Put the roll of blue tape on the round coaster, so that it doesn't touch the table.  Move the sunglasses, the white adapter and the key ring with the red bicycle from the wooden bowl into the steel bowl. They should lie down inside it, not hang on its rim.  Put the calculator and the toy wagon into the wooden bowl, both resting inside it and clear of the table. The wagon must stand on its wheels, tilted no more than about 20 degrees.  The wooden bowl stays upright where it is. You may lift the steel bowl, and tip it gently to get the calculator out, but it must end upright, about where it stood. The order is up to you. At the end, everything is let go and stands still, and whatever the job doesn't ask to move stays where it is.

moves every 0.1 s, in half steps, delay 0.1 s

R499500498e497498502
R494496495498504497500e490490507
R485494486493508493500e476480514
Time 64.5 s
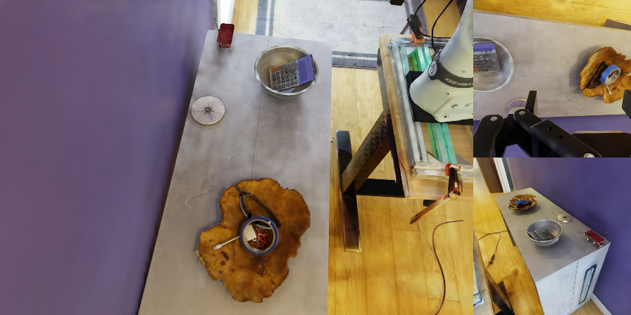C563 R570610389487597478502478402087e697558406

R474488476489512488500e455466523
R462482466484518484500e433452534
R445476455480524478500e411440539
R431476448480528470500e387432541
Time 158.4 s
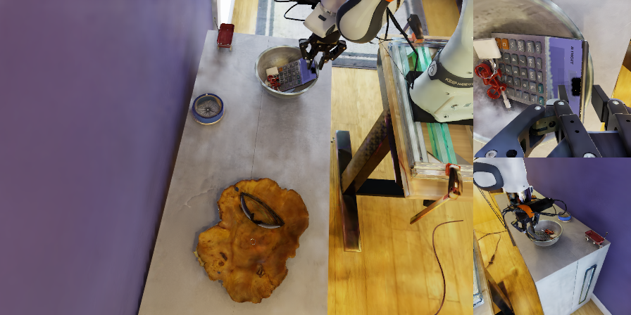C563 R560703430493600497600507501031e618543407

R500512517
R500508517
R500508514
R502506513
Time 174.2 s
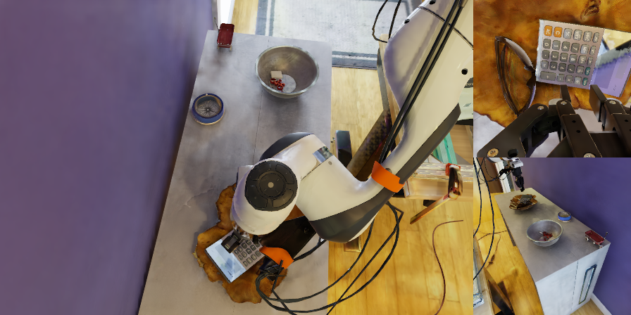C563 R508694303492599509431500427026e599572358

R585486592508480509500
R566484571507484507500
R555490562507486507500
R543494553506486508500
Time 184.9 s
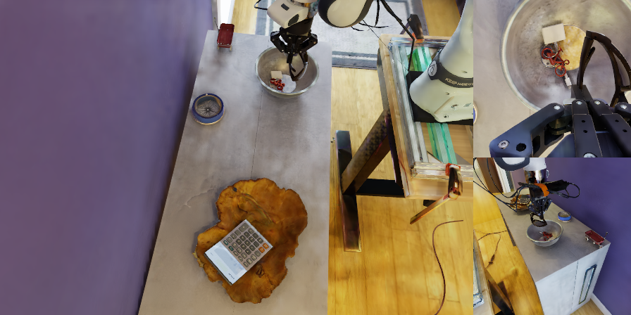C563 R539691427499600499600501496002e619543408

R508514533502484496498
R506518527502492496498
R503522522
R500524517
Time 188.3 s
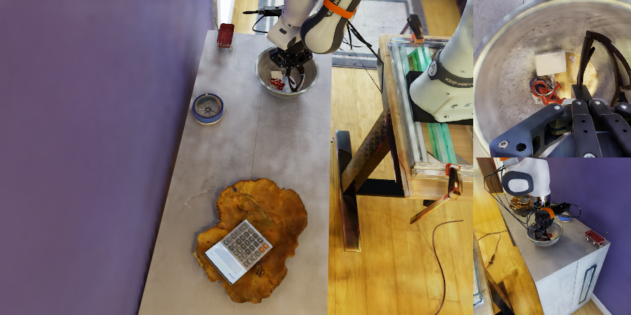C563 R541713432501600501600499502002e598553408

R497514495
R497510495
R497506495498498501518
R497504495498498501518
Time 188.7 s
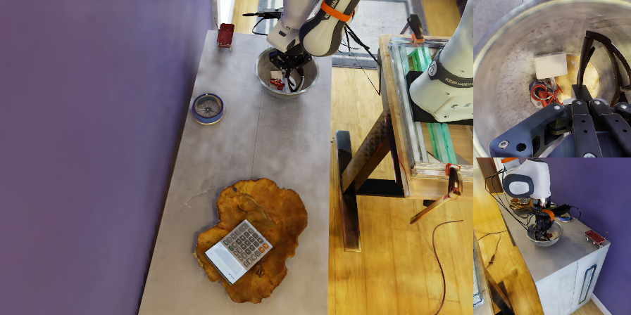C563 R541715433501600501600499502005e597555409

R498502494498500501515
R498502494497500499506
R498502494
R499502496
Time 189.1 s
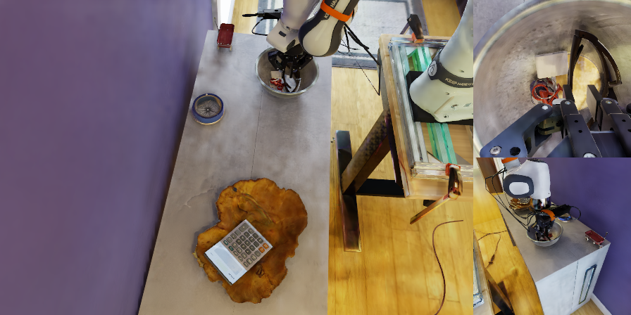C563 R541715432500600500600500503020e596555409

hold
hold
hold
hold
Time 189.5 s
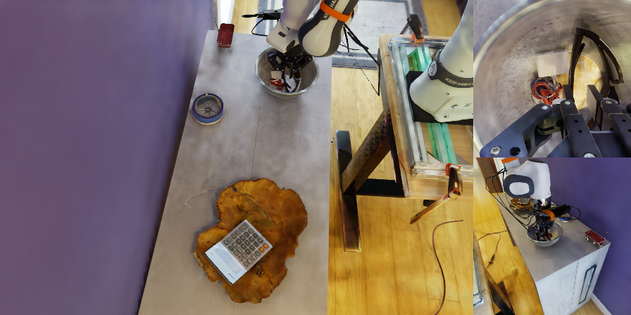C563 R541715432500600500600500503020e597554409

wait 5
R502472499
R500446500
R499408503
R498374504
R484380519499504503540
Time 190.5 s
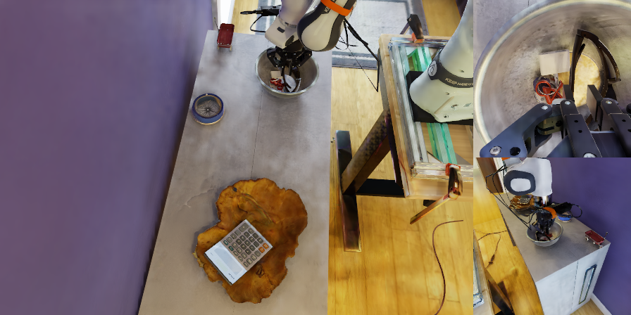C563 R539709433501600499600499504020e601552409

R471398532499506506540
R479434529499506503538
R471464542499506503529
R460482552499506503520
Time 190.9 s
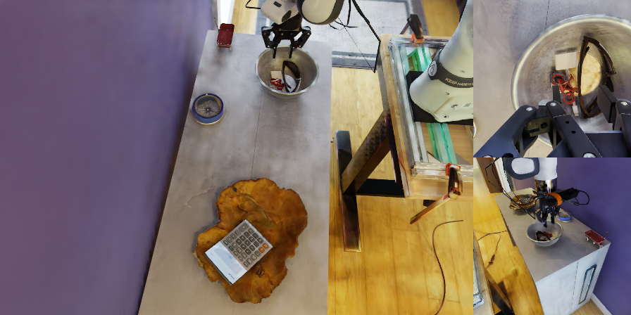C563 R535697437498600497600502502048e609547410

R448490565498506504510
R438496572496506505500
R432504574495506503500
R430508572495504503500
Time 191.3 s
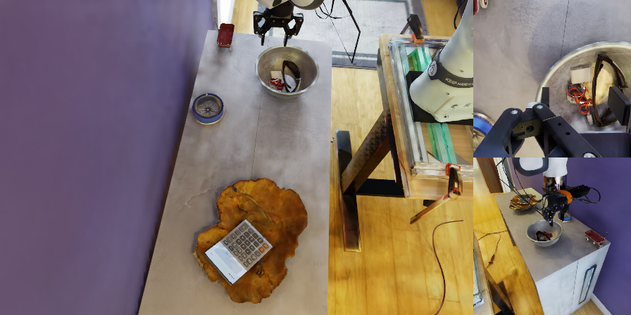C563 R527694447495600495600505498063e606549413

R427510570495504503500
R425510568495504503500
R424510569495506503500
R424508569493506505500
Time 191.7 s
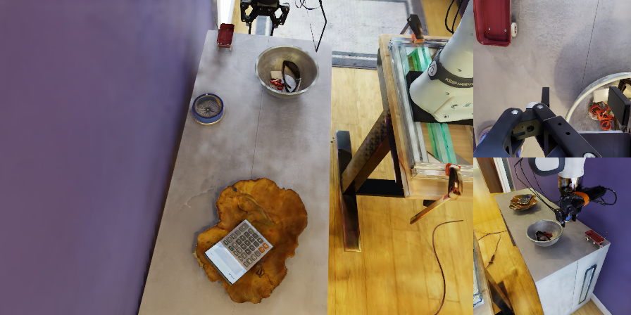C563 R518694456492599493600507496063e600553416

R424508569495506506500
R423508572495506506500
R423510572495506506500
R427510567495504503500
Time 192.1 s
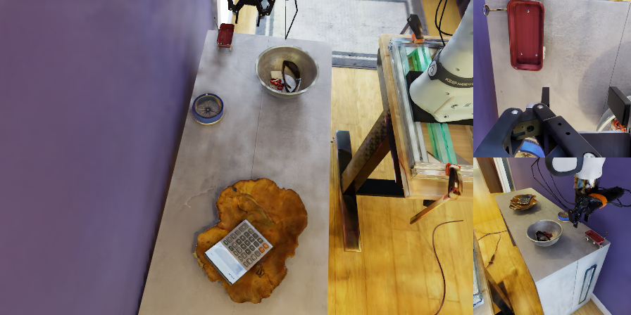C563 R507693468488599490599511492063e594559422

R442510550
R448518541497502502500
R453524530
R458526527497504502500
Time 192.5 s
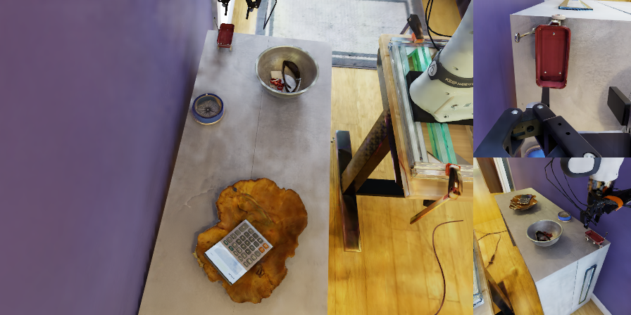C563 R499694475486598488599513490063e589565426

R464526525
R472520519
R479520512
R485520506
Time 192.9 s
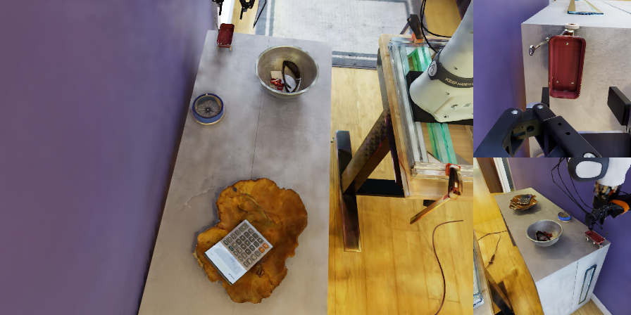C563 R496697478486598488598513489063e586568428

R487522502
R489522502
R489522502
R491520504
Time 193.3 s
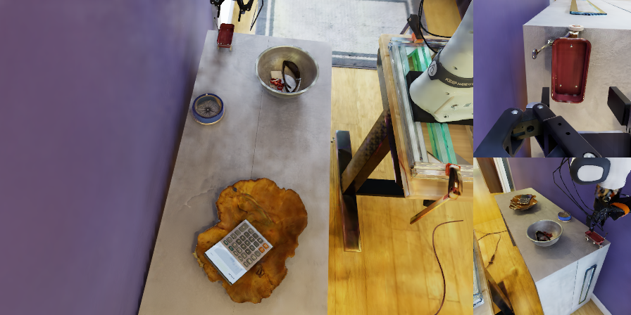C563 R495700478486598487599513489063e585571429

R491516504
R491510504
R493506505
R493504505
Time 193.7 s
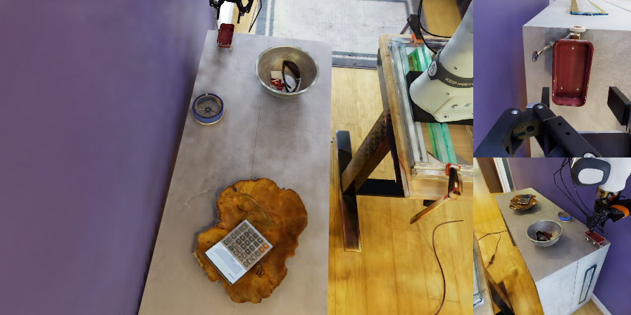C563 R494701478486598487599512489063e584572429

R495504503
R495504503
R497504502
R497504502
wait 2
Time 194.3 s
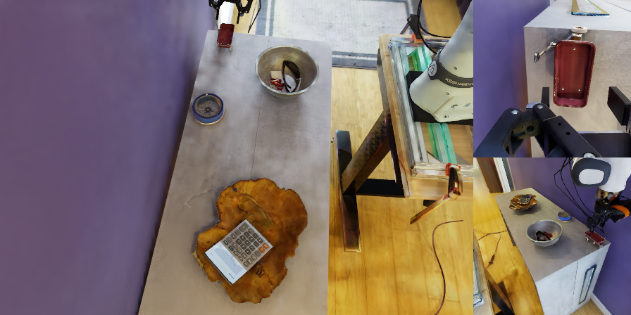C563 R494702478486598487599513489063e583573429

hold
hold
hold
hold
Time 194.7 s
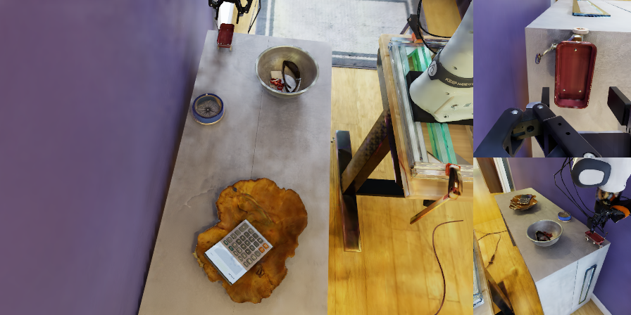C563 R493702478486598487599513489063e583573429

hold
R498520494
R496540491500502500500
R495556486
R494562487500504500500
R494546492
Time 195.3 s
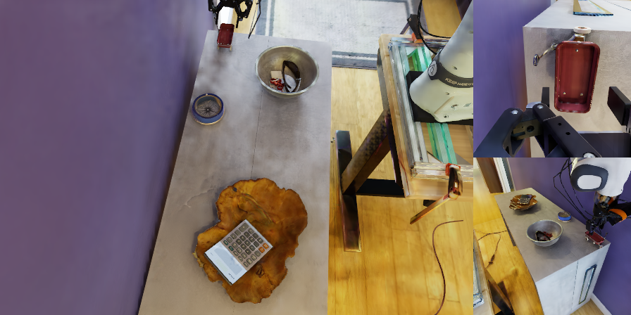C563 R493707477486598488598513488063e582575430

R492538496
R491530497
R491526497
R492524498
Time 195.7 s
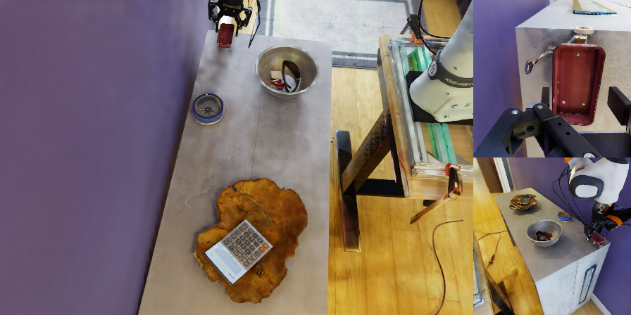C563 R493714476486598488598513488063e579579430

R492522498
R492520498
R492518498
R492516498
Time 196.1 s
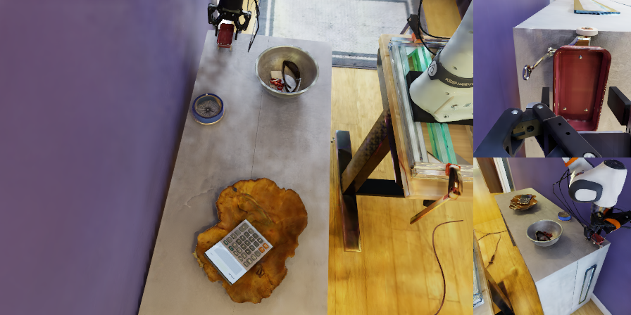C563 R492717475486598488598513488063e578581431

R493514500
R494510499
R496506501
R496502501
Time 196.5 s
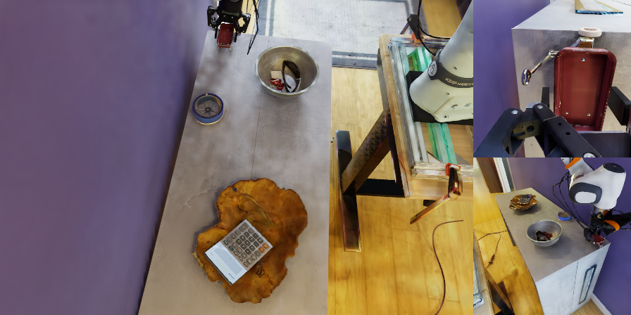C563 R492719475486598488598513488063e578582431

hold
R497500499498502501460
R497500499498502501460
R497500499500500500460
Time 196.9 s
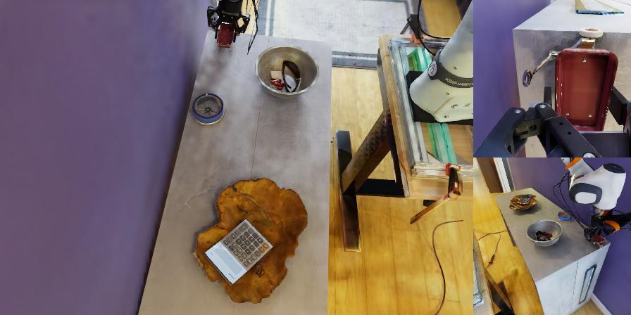C563 R491719475485598488598513487055e578583431

R500500500500500500460
R500500500500500500460
R500500500500500500460
hold
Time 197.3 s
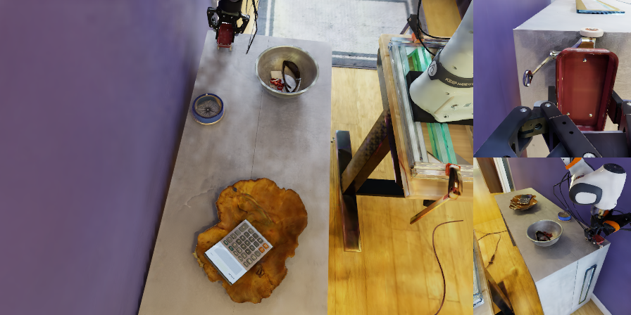C563 R491719475485598488598513487051e578582431

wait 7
R504470502
R509440506
R516402509
R524370510
R538360491498502497490
R550364473498504494490
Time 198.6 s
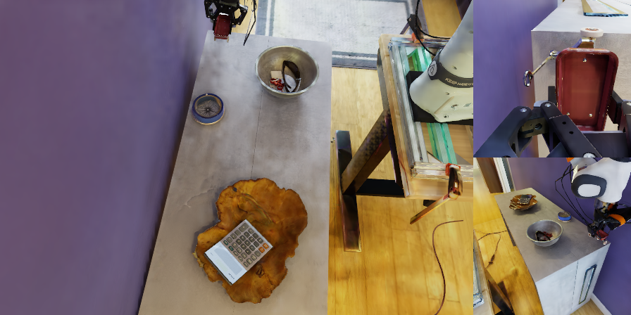C563 R488706478482598488598517486051e581577430

R557394442500520493490
R560424418502534492490
R559454399502542492490
R556474394504544495490
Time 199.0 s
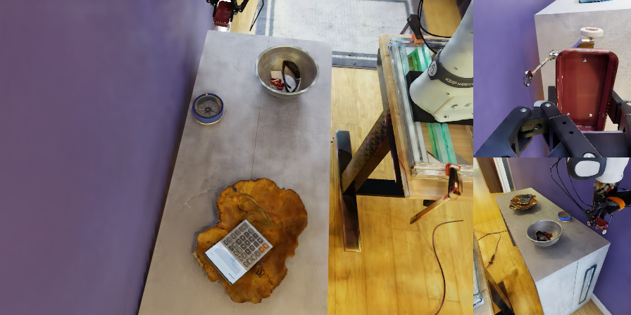C563 R490695472481597488596516476051e586568426

R555484397505544497490
R555486399505544497490
R554484402503546498490
R551480404504546499490
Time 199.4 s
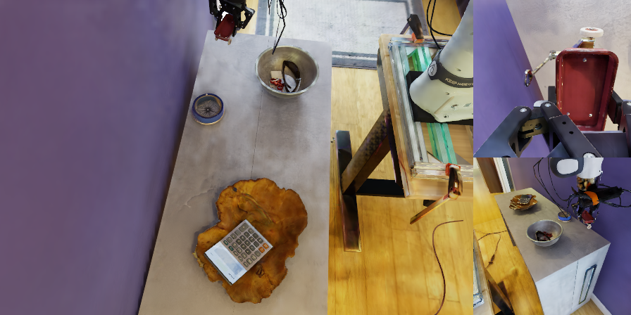C563 R493695455480598494587515454051e589561416

R549478406504546499490
R548478407504544499490
R548480407504544499490
R546480408504544499490
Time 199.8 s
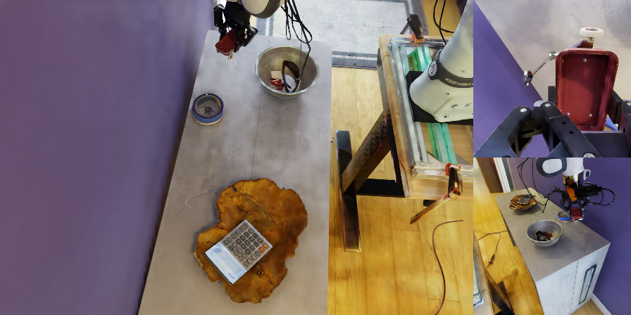C563 R496695442479598499577516438051e592558408

R546482408504544499490
R544482409504544502490
R543482410504544502490
R543482410504544502490
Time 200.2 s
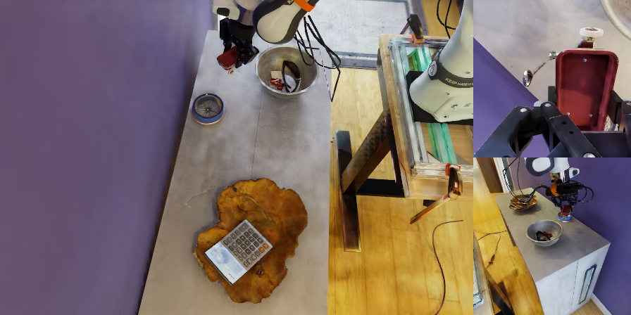C563 R498694427480598505561517423051e594556398

R541482411504544502490
R541484411502544503490
R539484412502544503490
R538486414501544502490e544490433
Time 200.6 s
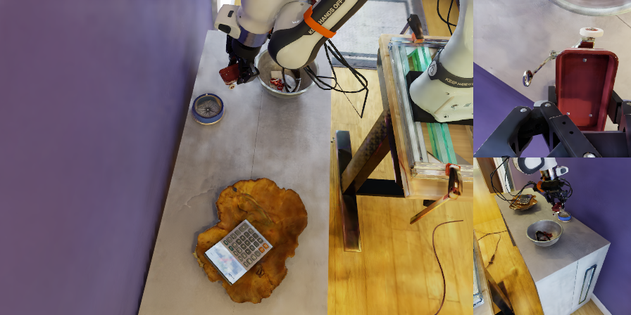C563 R501694413480597511543519412051e598556388

R537488416501544502490e543494432
R537494416503544501490
R536498417503546498490
R534502419503546498490
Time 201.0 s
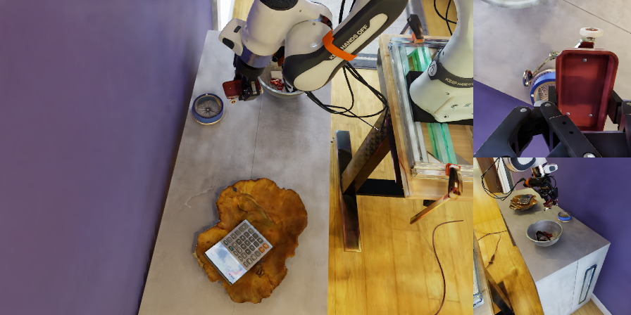C563 R504692396481597516520519404051e604556377

R529500422504546499490
R523498424504546499490
R520496423506548498490
R517496423506548498490
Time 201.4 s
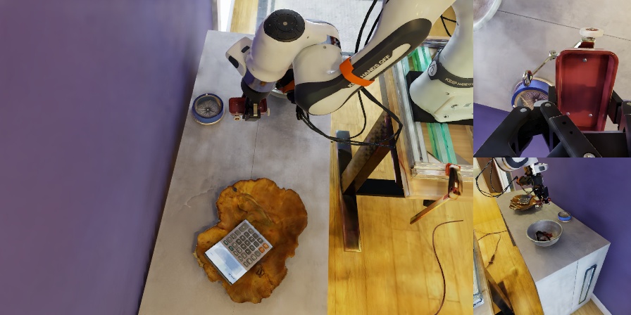C563 R508693381485597519499520402051e608558367

R516496421506548498490
R515496419506548501490
R515496422506548501490
R515496422507548500490e519528450
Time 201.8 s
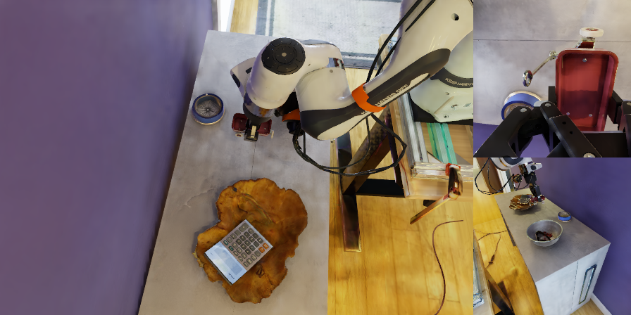C563 R510693369489597523480520404051e612561360

R515494422506548498490
R513494421506548498490
R514494418504548499490
R516496417506548501490
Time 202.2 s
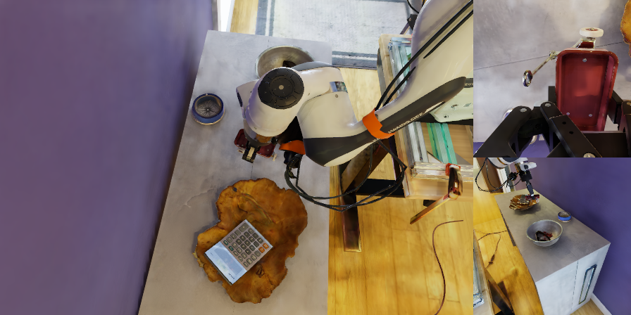C563 R512693355494597525459521411051e614565353

R516498417507546500490
R514498415507546500490
R514498415506548498490
R513496413506548498490
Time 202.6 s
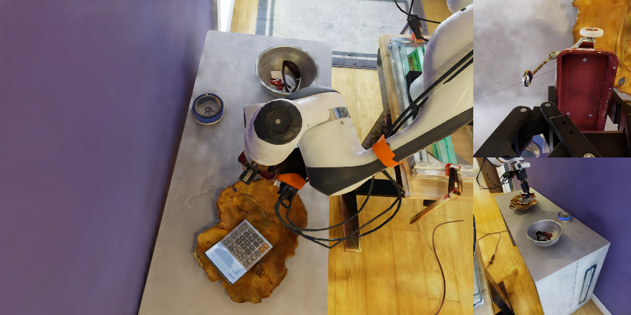C563 R514693339500596527438521424051e616571347

R513496416507548500490
R512498422507546500490
R509498443506538501490
R507504454504532499490
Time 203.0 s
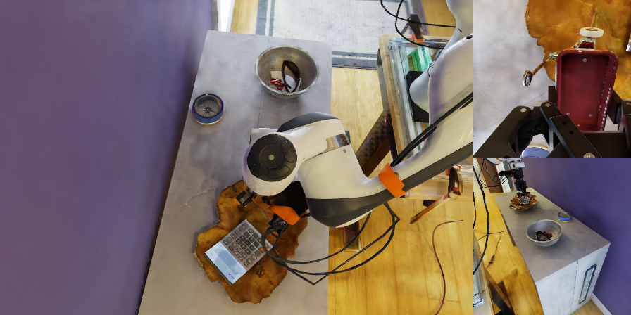C563 R516694326505596527424521439051e615576342

R505506465504528499490
R506508469504526499490
R505506472503522498490
R504502485503518498490
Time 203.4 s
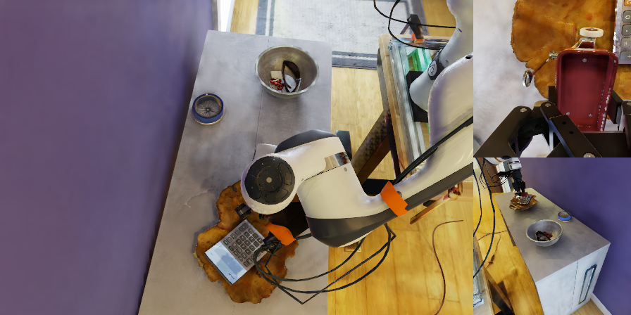C563 R517696320507596528418521447051e615581340

R503504493502512496490
R502504499502510496490
R503506501502508496490
R503508501502508496490
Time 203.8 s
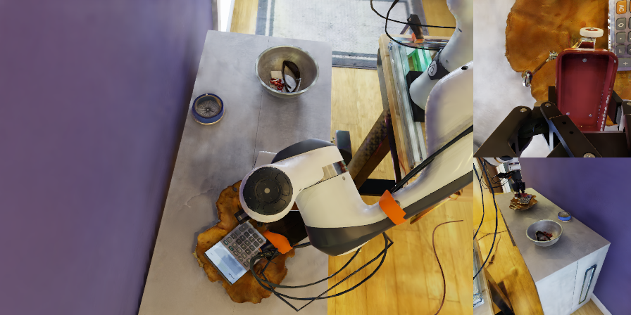C563 R517698318507596528416521449051e614583339

R503508498502506496490
R503506498502506496490
R503500501502506496490
R504496502501506497490
